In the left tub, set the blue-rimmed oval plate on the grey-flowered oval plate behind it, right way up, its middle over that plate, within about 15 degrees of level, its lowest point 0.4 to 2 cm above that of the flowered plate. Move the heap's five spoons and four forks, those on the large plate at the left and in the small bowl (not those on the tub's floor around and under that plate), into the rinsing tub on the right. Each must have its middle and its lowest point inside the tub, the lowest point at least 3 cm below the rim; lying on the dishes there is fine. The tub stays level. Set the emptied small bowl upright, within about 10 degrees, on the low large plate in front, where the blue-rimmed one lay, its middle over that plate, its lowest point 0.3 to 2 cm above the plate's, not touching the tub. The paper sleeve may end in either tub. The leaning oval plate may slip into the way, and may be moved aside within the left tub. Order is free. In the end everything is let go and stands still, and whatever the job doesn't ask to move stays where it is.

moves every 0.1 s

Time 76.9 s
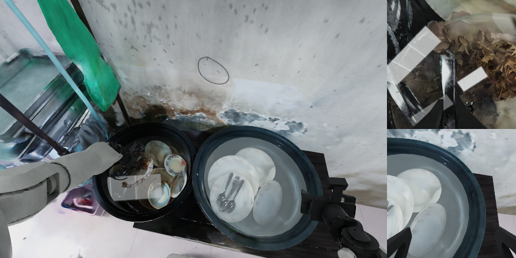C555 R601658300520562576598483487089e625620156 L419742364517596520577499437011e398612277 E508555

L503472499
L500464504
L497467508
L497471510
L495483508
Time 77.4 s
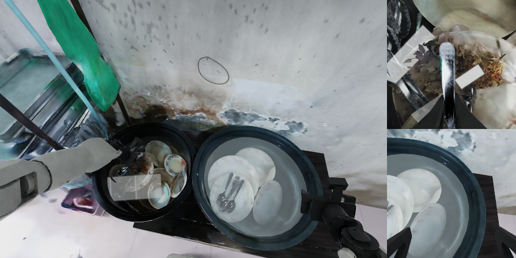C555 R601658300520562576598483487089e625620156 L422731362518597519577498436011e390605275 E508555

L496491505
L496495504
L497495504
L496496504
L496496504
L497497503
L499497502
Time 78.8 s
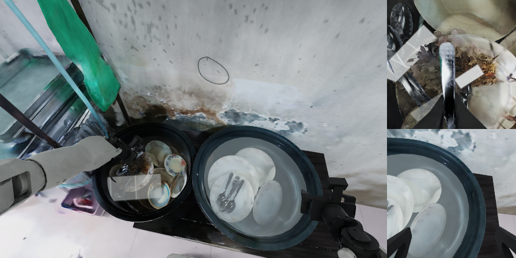C555 R601658300520562576598483487089e625620156 L424726362517597519578498438011e387603274 E508555

L530461494499499497490
L540452491498499496490
L545448490498498497490
L556453486498498496490
L564461483498499495490
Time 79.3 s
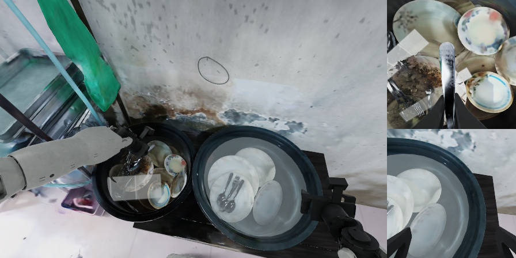C555 R601658300520562576598483487089e625620156 L446703359521596517581492442011e381597272 E508555

L569476479497499495490
L574487475497500495490
L581496473497500495490
L583499472496500495490
L583500473496500495490
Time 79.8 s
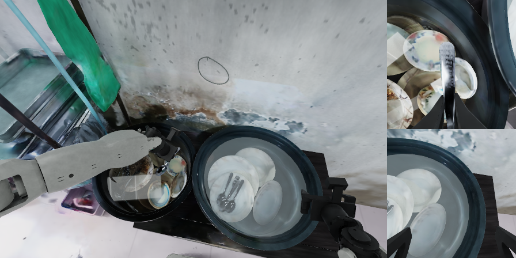C555 R601658300520562576598483487089e625620156 L480697349526595515583485446011e390605275 E508555

L582498476497500495490e534522515
L581497476497499494490e536519517
L581494479498499494490
L581496482499499495490
L582503480498499495490
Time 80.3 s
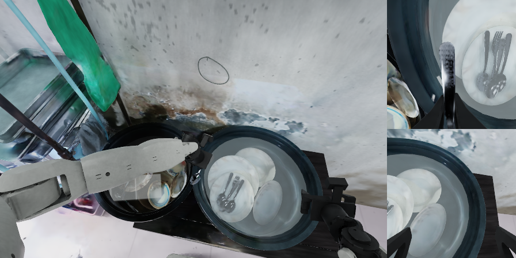C555 R601658300520562576598483487089e626620156 L512696341531594512583479449011e406615280 E508555

L578522478496499494490
L571537479496499494490e554523507
L554550484497498496490e549519503
L540551490498499497490
L528541497499499497490
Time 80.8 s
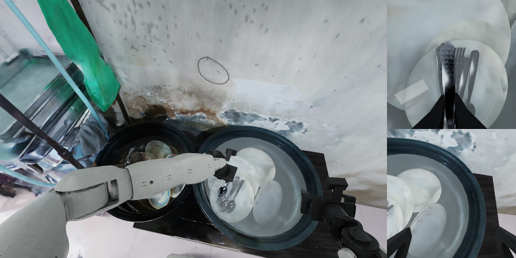C555 R601658300520562576598483487089e626620156 L541714334539592508583469453011e430627282 E508555

L520536497499499498490
L514526497
L510519497499500499490
L510508494
L507502496
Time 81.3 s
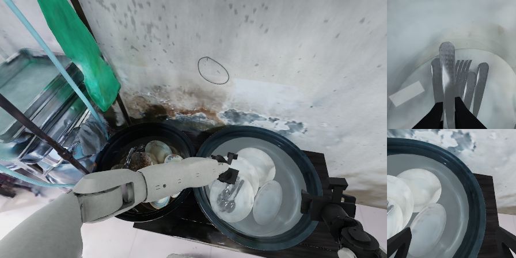C555 R601658300520562576598483487089e626620156 L546726335540591508583467455011e439630282 E508555

L503500498
L503500498
L503500497
L503499497
L503499497
L502500498
L502500498
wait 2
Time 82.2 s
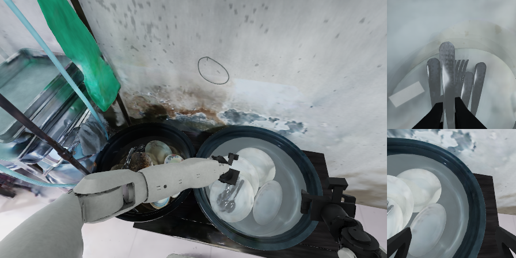C555 R601658300520562576598483487089e626620156 L547726334541591508583467455011e439630281 E508555

hold
L500499500500500500518
L499499500500500500518
L499499501500500500515
hold
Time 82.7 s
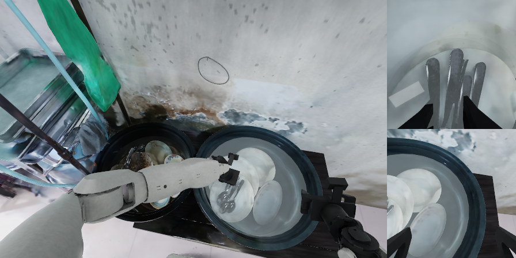C555 R601658300520562576598483487089e626620156 L547726334541591508583467454027e439630281 E508555

hold
hold
hold
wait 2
L498491500500500501500
L496483500500499502500
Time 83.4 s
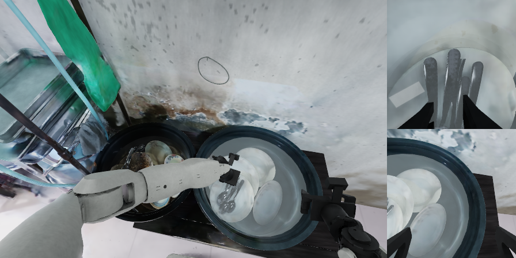C555 R601658300520562576598483487089e626620156 L547724333540591508583467454028e438629282 E508555

L491466500500499504500
L485454503500499506500
L472444504501500508500
L462440505501500510500
L444457501500499511500
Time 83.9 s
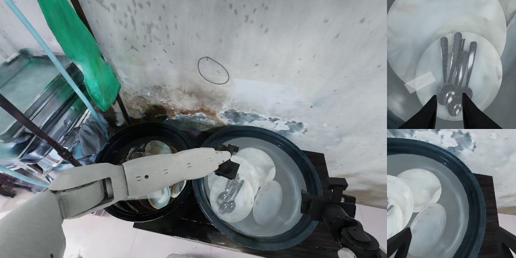C555 R601658300520562576598483487089e626620156 L537700332528596508587479455028e425624283 E508555

L431475500501499511500e448467507
L420493498500499511500e444464504
L415499498500499511500
L415496503502498511500
L416498499501498511500e451465491
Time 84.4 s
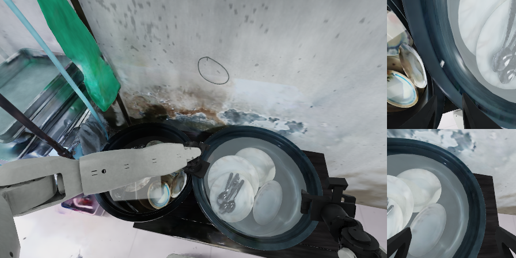C555 R601658300520562576598483487089e626620156 L500697330510599509589495455028e402611282 E508555

L419501495500499510500e455464491
L421498499500499510500
L423499503501498510500
L423506498501498511500
L424517492500499511500e473477485
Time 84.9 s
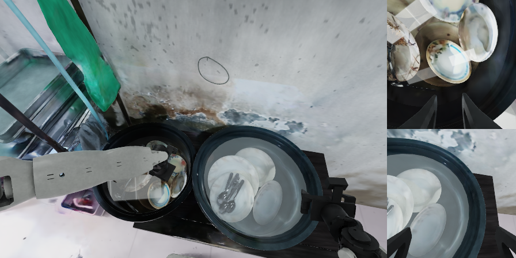C555 R601658300520562576598483487089e625620156 L463700328492599510589512457028e384598275 E508555

L426524488499499510500e477481484
L430524493500499510500
L434522499501498509500
L440525495500498509500
L443527491500499509500
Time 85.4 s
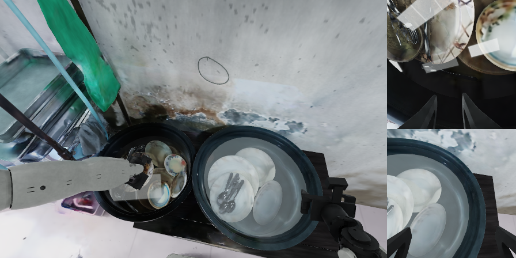C555 R601658300520562576598483487089e625620156 L431713325476597509587526457028e377594268 E508555

L453531492500499507500
L461533495500499505500e502513489
L473533500e507518492
L483537497
L492534496
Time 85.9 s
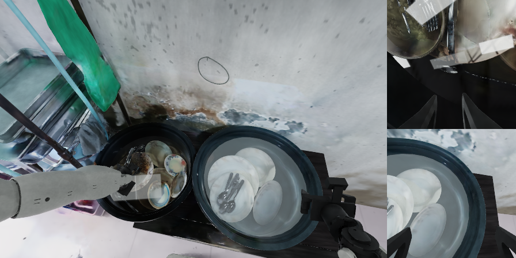C555 R601658300520562576598483487089e625620156 L413729324469595509585532458028e378599265 E508555

L496527500
L498519502
L498515503
L499510501e505510496
L499508500e504509495
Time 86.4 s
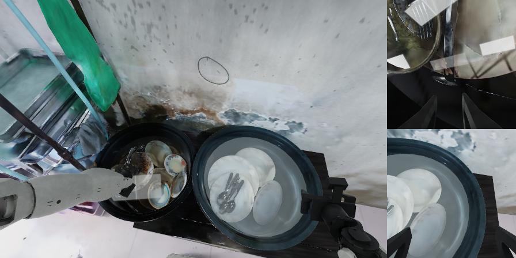C555 R601658300520562576598483487089e625620156 L412737326470595510585532458028e382604266 E508555

L500506495
L501503495
hold
hold
hold
L501493506501499498515
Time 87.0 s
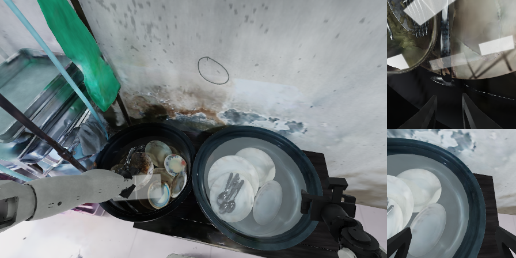C555 R601658300520562576598483487089e625620156 L412738325470595509585531458031e382604265 E508555

L501487511502497496515
L499478523505494493508
L493469538509491491500
L489475554511489489500
L488485560511488488500
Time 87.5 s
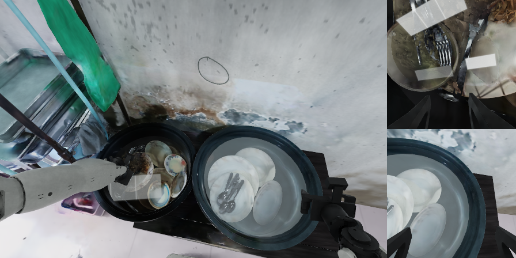C555 R601658300520562576598483487089e625620156 L411730340484597517594521472042e380601266 E508555

L489494557510489490500
L498499551509490490500
L503506542507492491500
L503510536506494492500
L501513524503497496500e520518506
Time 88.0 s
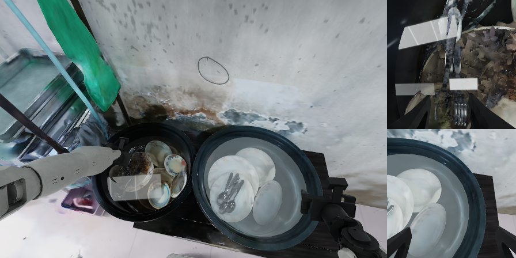C555 R601658300520562576598483487089e625620156 L409731363495596529599509488042e387605271 E508555

L500515515e520517505
L501515505
L503514498
L502506499
hold
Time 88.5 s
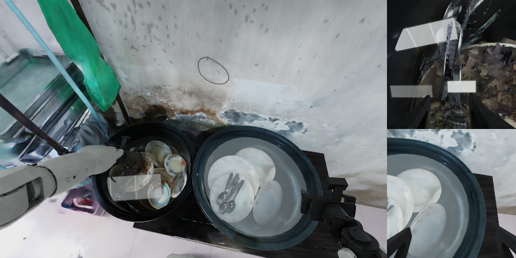C555 R601658300520562576598483487089e625620156 L409736366496596529599508489042e392610273 E508555

hold
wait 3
L501503501501499500500
L501506501501498501500
L504512501
L506516501501498501500
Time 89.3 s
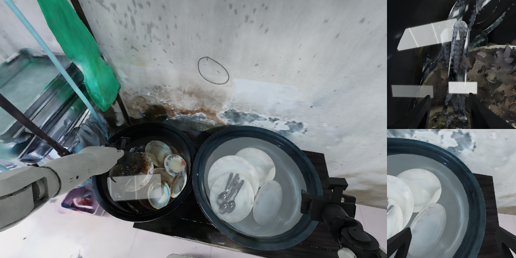C555 R601658300520562576598483487089e625620156 L408739367494595530599510491042e395612273 E508555

L506515503
L506514502
L503509502
L502506502
L501502501
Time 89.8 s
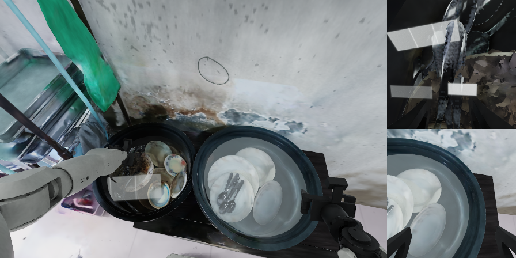C555 R601658300520562576598483487089e625620156 L409744368493595531599510492042e400616275 E508555

hold
hold
hold
L501500501500500500460
L501500501500500500460
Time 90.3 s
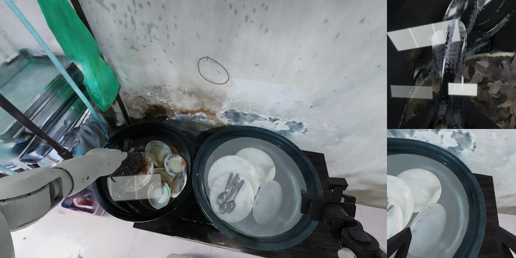C555 R601658300520562576598483487089e625620156 L409744368493595531599510492019e401616275 E508555

L502499500500500500474
L502500499499500499489
L501500499499500500489
L501499500500500500489
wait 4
L500496500
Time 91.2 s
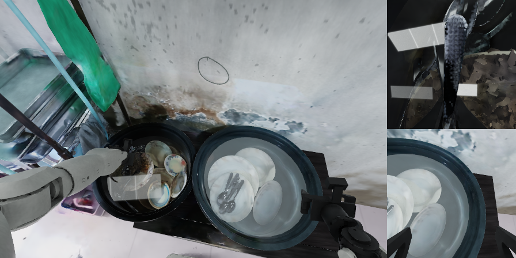C555 R601658300520562576598483487089e625620156 L409744368493595531599510492012e401616275 E508555

L500492500
L500483500
L498476500
L496469501
L496464504
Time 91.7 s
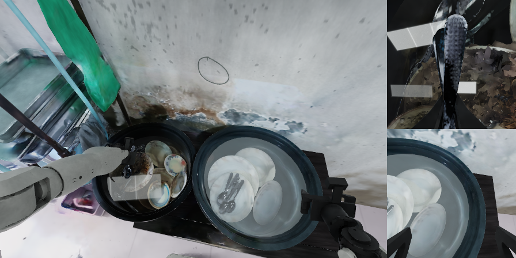C555 R601658300520562576598483487089e625620156 L413737366494595530599509491012e394612273 E508555

L498468505
L498475504
L497486502
L496494501
L495496502
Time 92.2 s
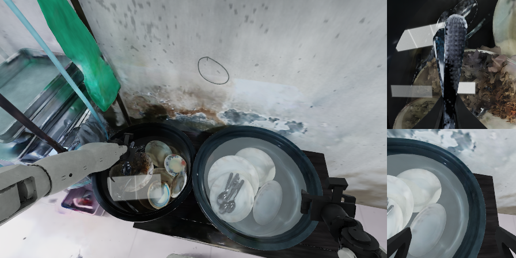C555 R601658300520562576598483487089e625620156 L415729367494595530599509491012e390608272 E508555

L495497502
L495497502
L495496502
L496497502
L496497502
L498498501
hold
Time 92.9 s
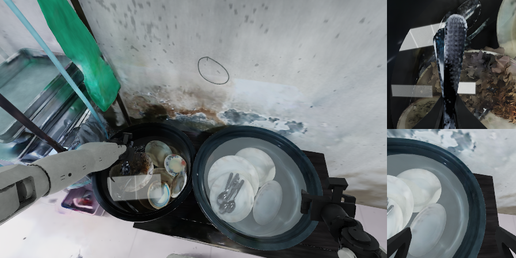C555 R601658300520562576598483487089e625620156 L414729367494595530599509491012e389607272 E508555

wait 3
L505493498
L511487496500501499490
L521475493499503497490
L527466489499503497490
L537456487499504496490
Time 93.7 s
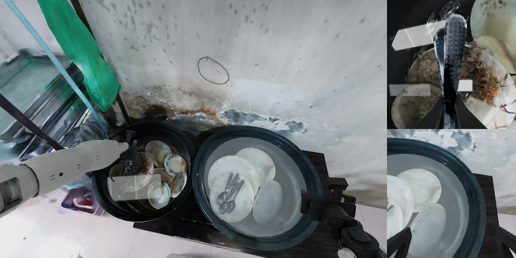C555 R601658300520562576598483487089e625620156 L421721364496596529599507489012e385603270 E508555

L543451486499505495490
L551456482499506494490
L556462480499505494490
L561474477499505495490e501505496
L566482476499506495490e508512499
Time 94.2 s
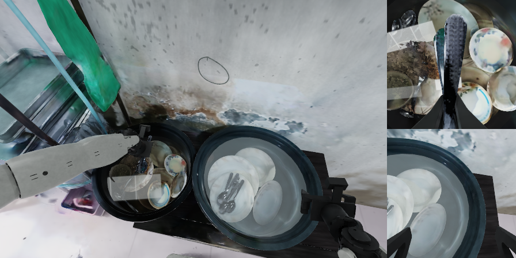C555 R601658300520562576598483487089e625620156 L447698357507596529598499482012e380599268 E508555

L570493472498506495490
L575501468497506494490
L576502469497506494490
L575500471498506494490
L575498473498506494490
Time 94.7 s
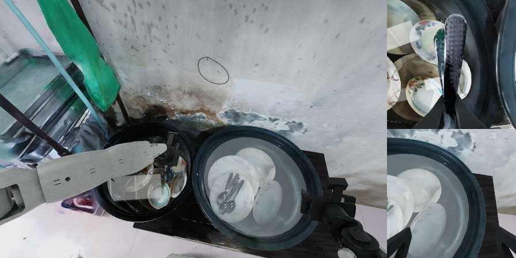C555 R601658300520562576598483487089e625620156 L480696344516596524596491473012e389608271 E508555

L575497473498506494490
L575498473498506494490
L575498472498505494490
L575498471498505494490
L576497471498506494490
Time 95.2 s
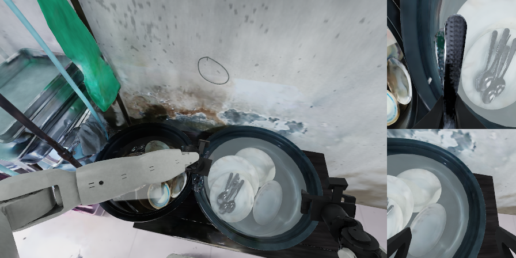C555 R601658300520562576598483487089e626620156 L513695333526594520592482465012e405618276 E508555

L575503472498506494490
L575508474498506493490
L568524477498506493490
L563536480498506493490
L547546484498505495490
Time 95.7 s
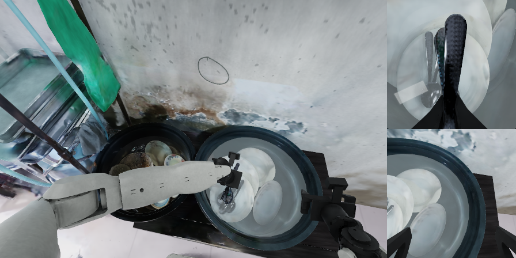C555 R601658300520562576598483487089e626620156 L545706324537592515586472457012e426628278 E508555

L537549488498505496490
L526542493499503497490e532516490
L519534496500502498490e527513490
L516523493499502498490
L512516494
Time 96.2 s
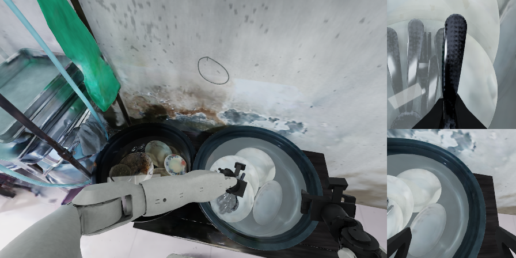C555 R601658300520562576598483487089e626620156 L553725322540591511583469454012e438634275 E508555

L510506496
L508500498
L505499497
L505499497
L505498497
L505498497
L504499497
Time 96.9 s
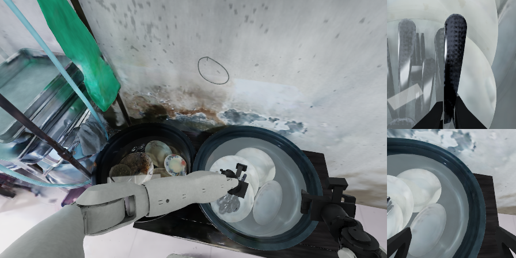C555 R601658300520562576598483487089e626620156 L554725321541590511583468453011e440635275 E508555

L503499498
hold
hold
L500499500500500499520
L500500500500500499520
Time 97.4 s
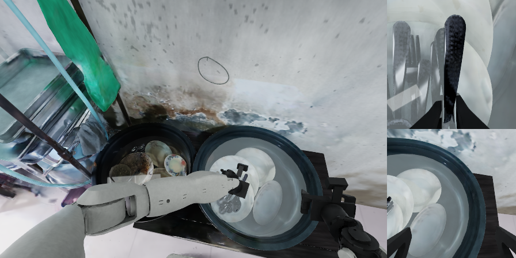C555 R601658300520562576598483487089e626620156 L556725321542590511582467453021e440635275 E508555

L498500500500500500516
L498500500
hold
hold
hold
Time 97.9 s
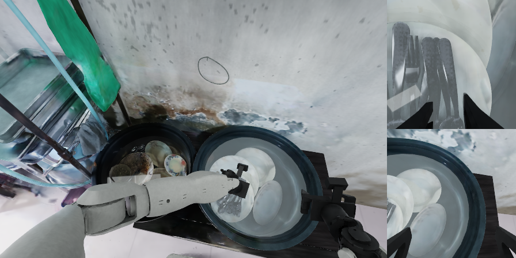C555 R601658300520562576598483487089e626620156 L556725321542590511582467453029e440635275 E508555

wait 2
L498491500499499500500
L495484501499498500500
L491469501499496499500
L485459503499494499500
L474450502498492497500
